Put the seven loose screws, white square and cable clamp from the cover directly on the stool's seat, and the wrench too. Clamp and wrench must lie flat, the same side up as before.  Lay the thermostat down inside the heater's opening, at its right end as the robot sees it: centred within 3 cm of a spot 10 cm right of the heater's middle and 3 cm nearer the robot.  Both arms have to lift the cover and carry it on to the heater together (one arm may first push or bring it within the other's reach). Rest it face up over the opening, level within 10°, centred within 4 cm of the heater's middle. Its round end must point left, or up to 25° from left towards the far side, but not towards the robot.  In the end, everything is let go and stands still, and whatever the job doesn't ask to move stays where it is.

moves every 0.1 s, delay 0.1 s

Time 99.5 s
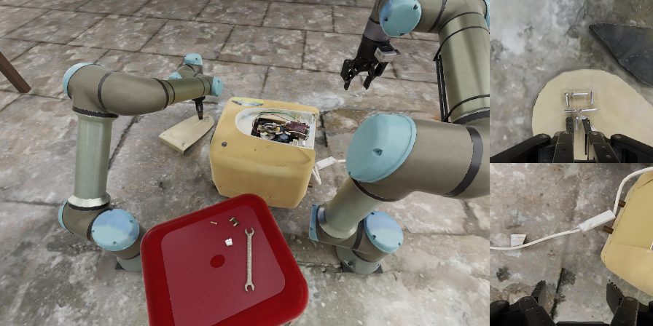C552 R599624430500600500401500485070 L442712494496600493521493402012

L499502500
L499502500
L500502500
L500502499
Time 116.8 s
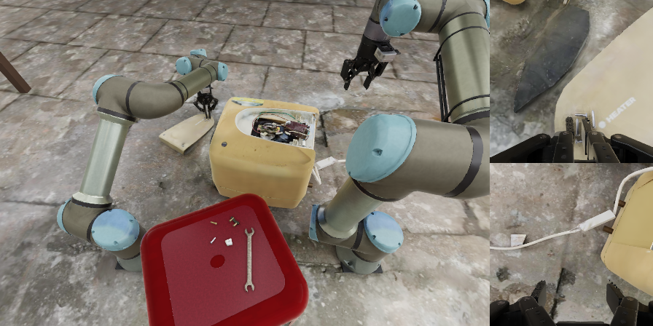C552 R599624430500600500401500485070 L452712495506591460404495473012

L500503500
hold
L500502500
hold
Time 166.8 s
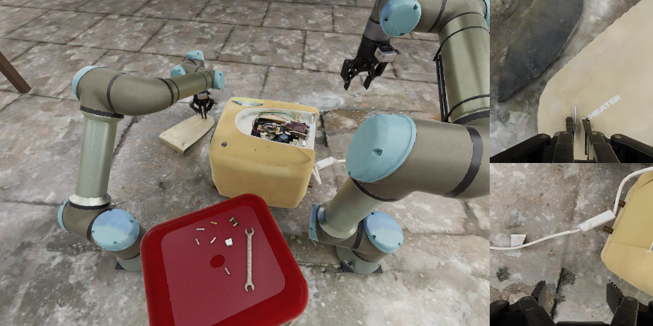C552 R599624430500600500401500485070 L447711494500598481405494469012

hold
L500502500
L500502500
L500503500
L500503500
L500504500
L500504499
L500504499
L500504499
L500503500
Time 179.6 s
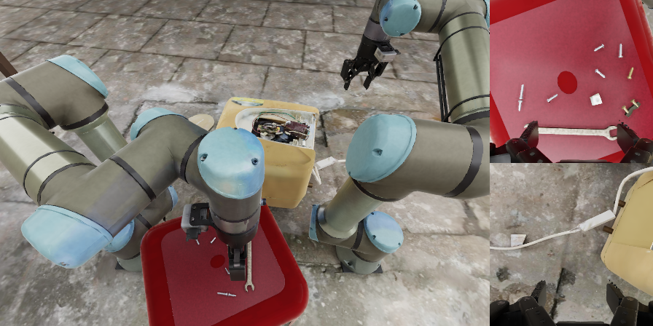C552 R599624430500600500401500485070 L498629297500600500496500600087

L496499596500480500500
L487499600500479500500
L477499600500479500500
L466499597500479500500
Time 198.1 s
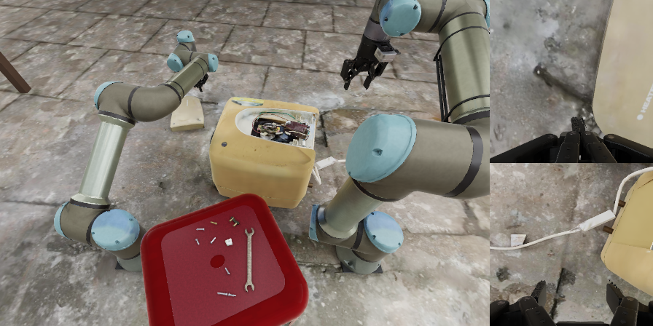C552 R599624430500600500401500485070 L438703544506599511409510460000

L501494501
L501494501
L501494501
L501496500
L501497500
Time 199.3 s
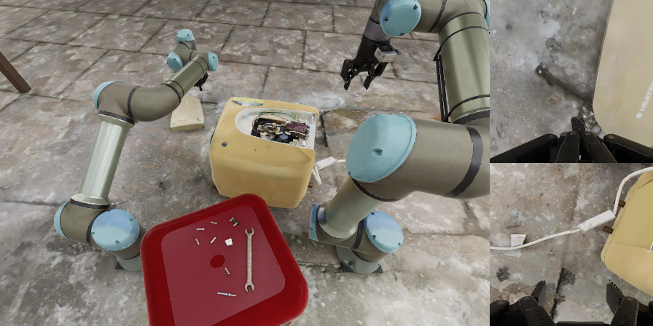C552 R599624430500600500401500485070 L438702544506599512409510460000

L462505455488506502500
L446506431483509501500
L438506412479512501500
L436504399478513499500
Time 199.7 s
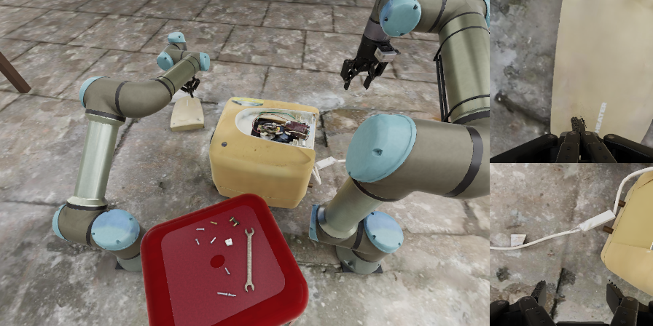C552 R599624430500600500401500485070 L424703526504600495406502467000

L440502394478512497500
L450500398481510495500
L462499415484507495500
L477499444490504496500
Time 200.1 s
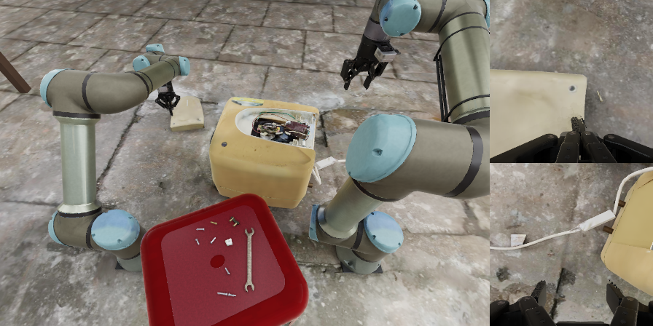C552 R599624430500600500401500485070 L404704489505595469402499480000

L489499475495502498500
L498500494
hold
hold
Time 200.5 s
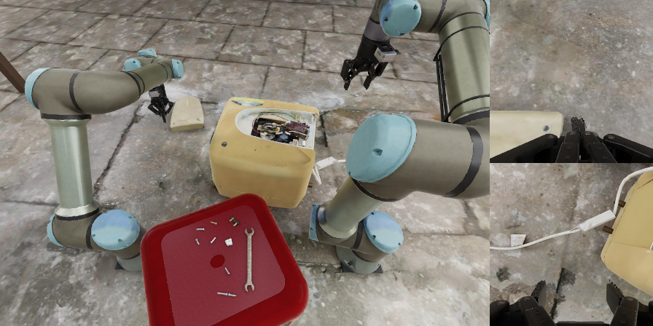C552 R599624430500600500401500485070 L399704479507593463401500483000

hold
L498505498
L497511495500499501500
L497516495
L498516498
L500514500
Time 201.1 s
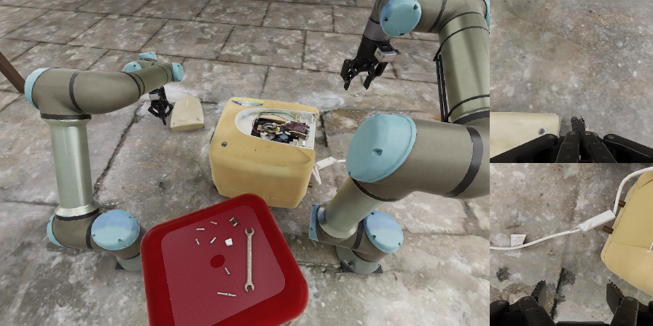C552 R599624430500600500401500485070 L399707478506593463402500483000

L500517499
L500517499
L500516499
L505512500
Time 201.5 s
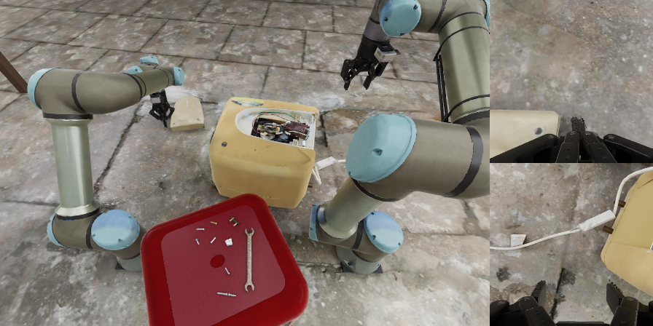C552 R599624430500600500401500485070 L399712478506593463402500483000

L511509500
L512507500
L513505499500496500500
L514503497500494500500
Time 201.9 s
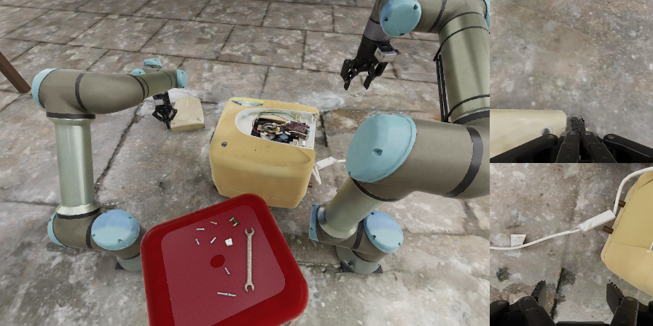C552 R599624430500600500401500485070 L402714478506593463402499482000

L515502497499493500500
L515500498500494500500
L515500498500493500500
L515501498500494500500
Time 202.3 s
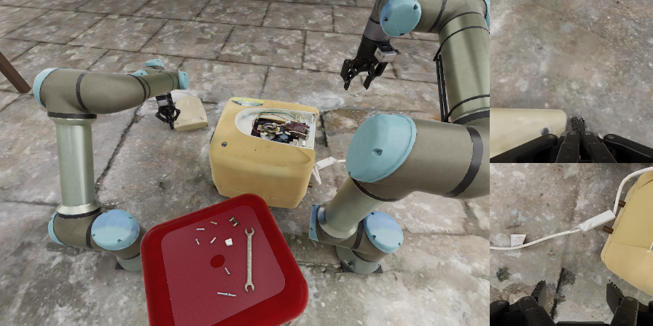C552 R599624430500600500401500485070 L407715478509593464403499474000

L514500498500494499500
L515500499500494500500
L514500499500494500500
L515500500500494500500
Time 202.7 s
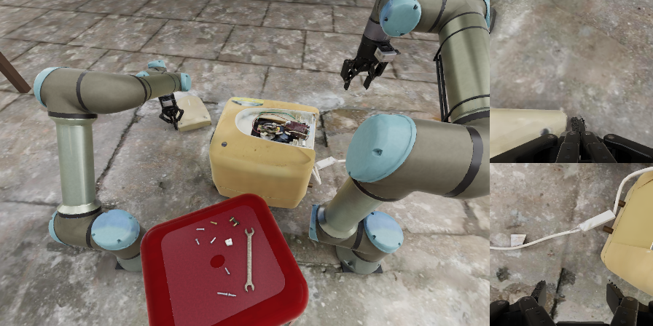C552 R599624430500600500401500485070 L412715477512593465406500467000

L515500499500493499500
L515500499500494500500
L515500500500494500500
L516500501500494500500
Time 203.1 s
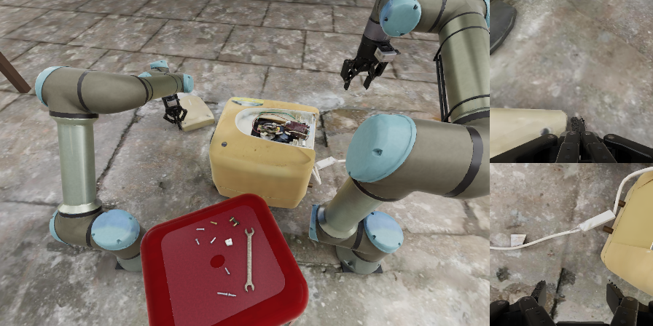C552 R599624430500600500401500485070 L417715477515593466409500459000

L515500500500493500500
L515500500500494500500
L515500501500494500500
L514500502500494500500
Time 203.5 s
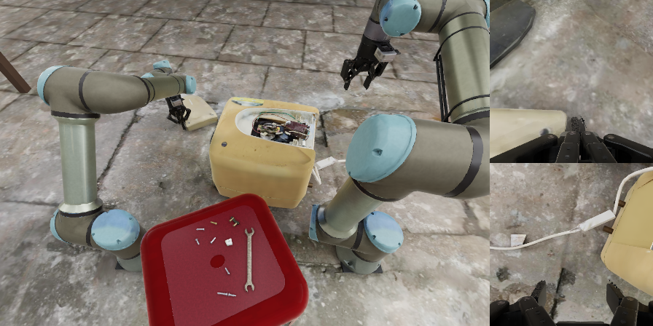C552 R599624430500600500401500485070 L422715477517593467412500452000

L514500502500493500500
L515501502500493500500
L515501502500494500500
L515500502500494500500
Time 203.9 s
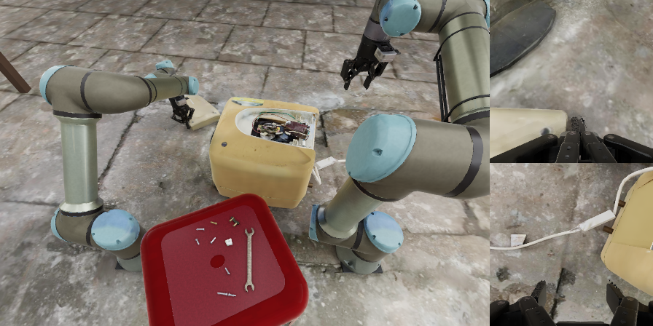C552 R599624430500600500401500485070 L428715478520593469417500445000

L515501503499494500500
L514501502499494500500
L514501504500494500500
L514502504500493500500
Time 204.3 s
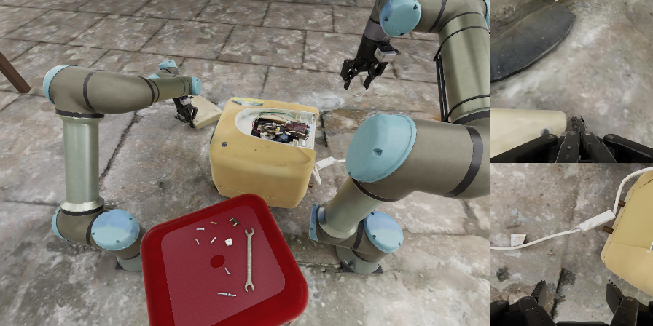C552 R599624430500600500401500485070 L433715479522593470421499439000

L514501504500494500500
L514502504500494500500
L515501505500494500500
L514502505500494500500
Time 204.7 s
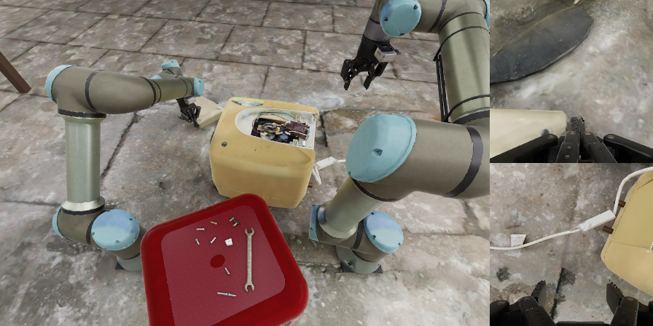C552 R599624430500600500401500485070 L437715481525593472426500433000

L513502505499494500500
L514502506500493500500
L513502506500493500500
L514502506500494500500
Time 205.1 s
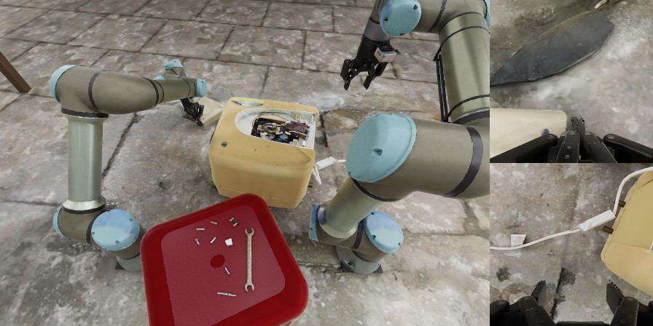C552 R599624430500600500401500485070 L442715483527593474432500427000

L514502506499494500500
L514501506500494500500
L513501507500494500500
L513502507500494500500
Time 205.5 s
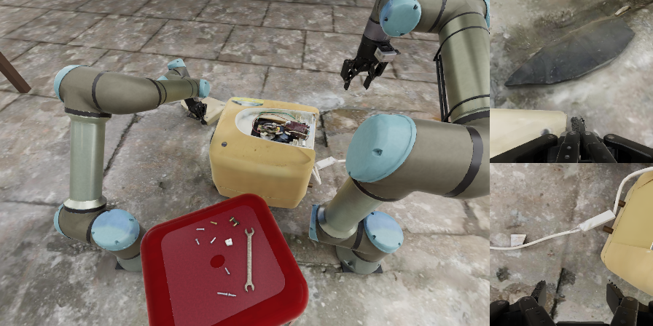C552 R599624430500600500401500485070 L447715485529593477438499422000

L512502507499494499500
L512502507500493500500
L513502508500493500500
L512501508500494500500
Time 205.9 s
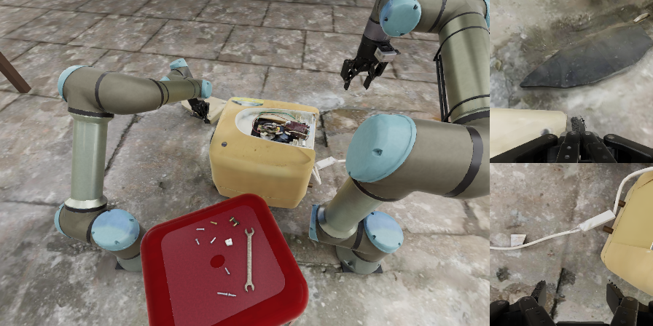C552 R599624430500600500401500485070 L451715488531593479444500417000

L512502508500494500500
L512501509500494500500
L512502509500494500500
L511502510500494500500
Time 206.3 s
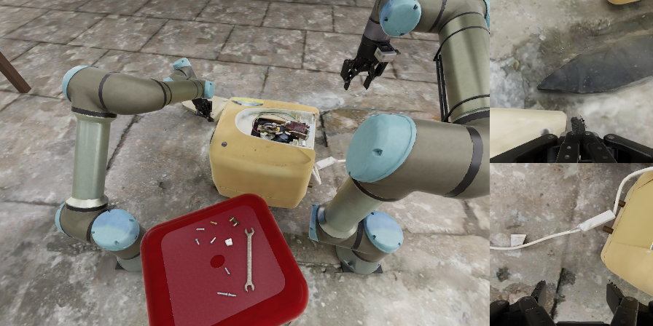C552 R599624430500600500401500485070 L456715491532593482451500413000

L512502510500493500500
L511502509500494500500
L511502509499494500500
L511502510499494500500
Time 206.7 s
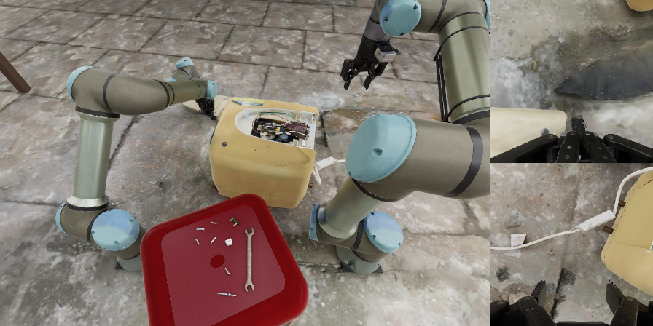C552 R599624430500600500401500485070 L459715494534593484458500409000

L511501510500494500500
L510502510500494500500
L511502511500493500500
L510502511499494500500
